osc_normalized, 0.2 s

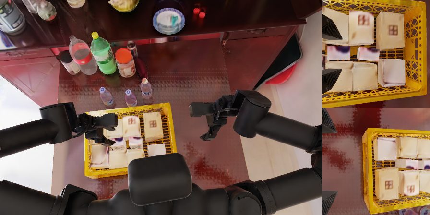R 312 -189 305, 0 34 -94, 100 0 0, 96. L 325 189 238, 0 -34 -94, -100 0 0, 52. Camera 17 -20 1313, 37 -2 -93, -9 -100 -2

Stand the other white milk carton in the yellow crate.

done
